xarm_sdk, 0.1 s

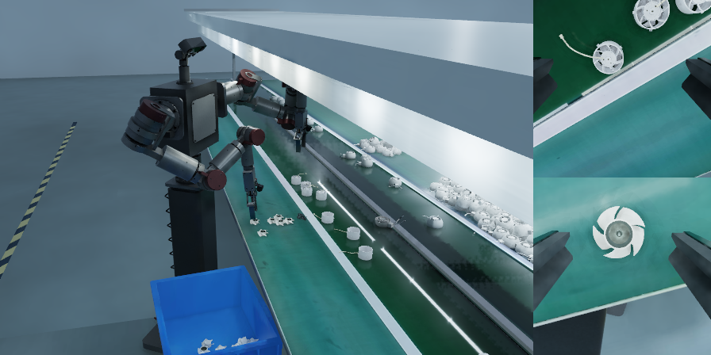R 267 -50 44, 10 2 -99, 27 -96 0, 67. L 319 469 182, 1 0 -100, 0 -100 0, 83. Camera 934 -1742 871, -32 88 -34, 94 34 0
right.set_servo_cartesian([266.5, -49.8, 44.3, 179.8, -5.9, 15.8])
right.set_gripper_position(688)
left.set_servo_cartesian([319.2, 468.7, 182.4, 179.8, -0.6, 0.2])
left.set_gripper_position(850)

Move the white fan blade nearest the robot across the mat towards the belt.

right.set_servo_cartesian([265.1, -47.9, 33.6, 179.8, -5.9, 15.8])
right.set_gripper_position(570)
left.set_servo_cartesian([319.3, 468.8, 182.5, 179.8, -0.6, 0.3])
